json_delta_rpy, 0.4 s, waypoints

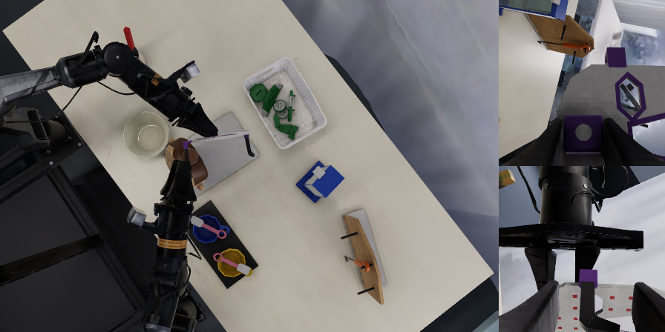R 262 -26 373, 68 73 5, 24 -29 93, 43. L 350 8 328, 27 -89 -36, 24 -29 92, 22. Camera 348 -131 1175, 3 3 -100, 80 -60 0

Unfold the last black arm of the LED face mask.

{"right": {"position": {"x": 0.3, "y": -1.7, "z": 1.8}, "rotation": {"roll": 0.0, "pitch": -0.6, "yaw": -0.6}, "grip": 0.45}, "left": {"position": {"x": -3.8, "y": -1.0, "z": 2.0}, "rotation": {"roll": -0.3, "pitch": -0.3, "yaw": -1.4}, "grip": 0.00}}
